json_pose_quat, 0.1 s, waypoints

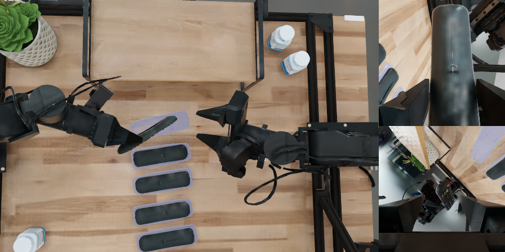R 51 -82 197, 29 88 -37, -70 -7 -71, 61. L 24 62 187, -28 -93 -24, -12 -21 97, 42. Camera -1 3 851, 8 -9 -99, -1 -100 9
{"right": {"position": [0.051, -0.082, 0.197], "rotation": [0.550, -0.724, 0.403, 0.105], "gripper": 0.061}, "left": {"position": [0.024, 0.062, 0.187], "rotation": [0.613, 0.775, -0.137, -0.075], "gripper": 0.042}}

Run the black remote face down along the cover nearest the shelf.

{"right": {"position": [0.056, -0.082, 0.177], "rotation": [0.538, -0.707, 0.443, 0.120], "gripper": 0.021}, "left": {"position": [0.024, 0.072, 0.172], "rotation": [0.558, 0.802, -0.210, -0.044], "gripper": 0.000}}
